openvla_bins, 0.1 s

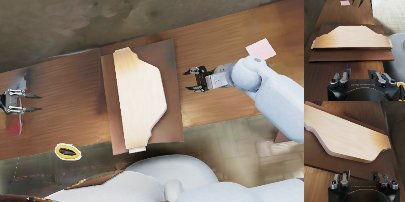R 132 -81 917, -50 -1 87, -23 -96 -15, 49. L -438 9 902, 81 6 59, 15 95 -29, 44. Camera 1021, -21 -26 -94

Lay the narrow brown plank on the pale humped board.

139 126 127 119 133 130 121 128 128 128 128 128 128 108
